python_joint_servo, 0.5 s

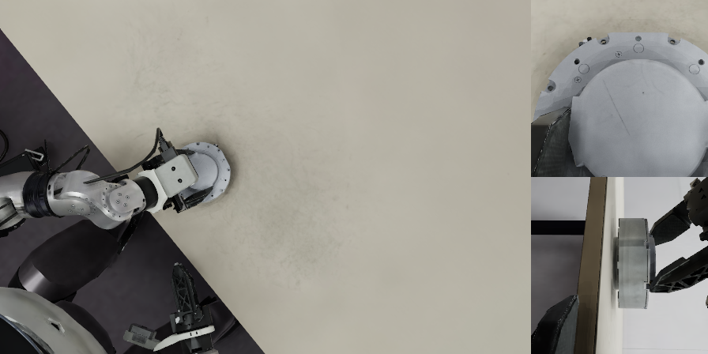R joints 1 -50 53 3 -65 -10 -44, 200 -59 22, 59 81 -1, 1 1 100, 61. L joints -35 22 -34 -10 -69 56 47, 334 19 44, 68 -29 -67, -39 -92 0, 59. Camera 305 -145 1454, 7 6 -100, 65 -76 0
right.servo_j([0.022, -0.875, 0.926, 0.051, -1.141, -0.182, -0.770])
right.gripper.move(0.061)
left.servo_j([-0.608, 0.392, -0.592, -0.172, -1.196, 0.984, 0.818])
left.gripper.move(0.059)

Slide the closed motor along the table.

left.servo_j([-0.550, 0.472, -0.620, -0.289, -1.193, 0.986, 0.750])
left.gripper.move(0.045)
